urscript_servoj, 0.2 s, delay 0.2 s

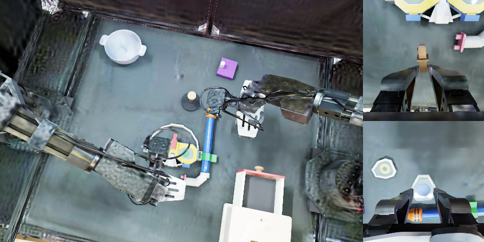R joints -22 5 25 0 60 -21, 120 -153 76, -1 -3 -100, -100 -1 1, 33. L joints -15 21 4 0 66 -110, -122 53 72, 0 1 -100, 7 -100 -1, 11. Camera -101 -10 727, 26 5 -96, 21 -98 1
servoj([-0.3759, 0.0945, 0.4355, 0.0020, 1.0511, -0.3745]) # right
rq_move(114) # right
servoj([-0.2550, 0.3596, 0.0620, -0.0066, 1.1500, -1.9219]) # left
rq_move(209) # left

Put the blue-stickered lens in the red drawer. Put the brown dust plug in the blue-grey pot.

servoj([-0.0742, -0.1638, 0.4482, 0.0064, 1.2747, -0.0827]) # right
rq_move(255) # right
servoj([0.0139, 0.0660, 0.3093, -0.0055, 1.1836, -1.6584]) # left
rq_move(255) # left
